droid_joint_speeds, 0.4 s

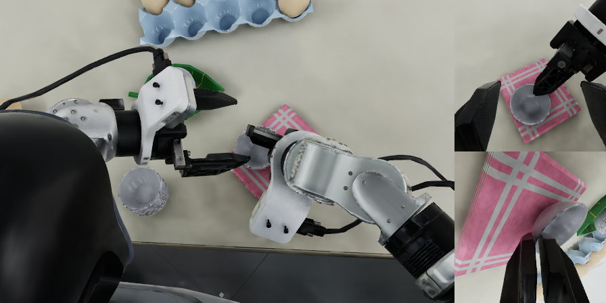R joints -32 -44 35 -22 -57 -24 57, 265 -49 30, 42 44 -79, 13 84 53, 4. L joints -44 44 -22 -32 -43 59 -25, 256 -14 110, 28 -82 -51, -94 -33 1, 68. Camera -17 -195 727, 36 27 -89, 12 -96 -24

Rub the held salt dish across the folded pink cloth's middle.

[0.17, -0.46, -0.23, 0.11, 0.15, -0.29, -0.42, 1.00, 0.00, 0.00, 0.00, 0.00, 0.00, 0.00, 0.00, 0.17]
